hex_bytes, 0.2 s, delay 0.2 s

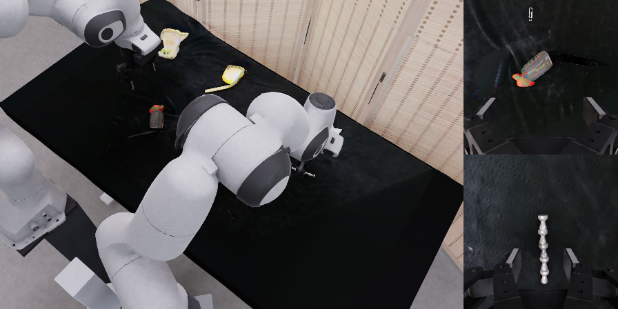R 228 1102 651, 0 100 -1, -42 -1 -91, 44. L -276 895 850, 0 100 0, -60 0 -80, 85. Camera 1130, 0 84 54, 100 0 0

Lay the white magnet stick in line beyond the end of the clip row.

7FE80281F8008008007A7800800800800800800001
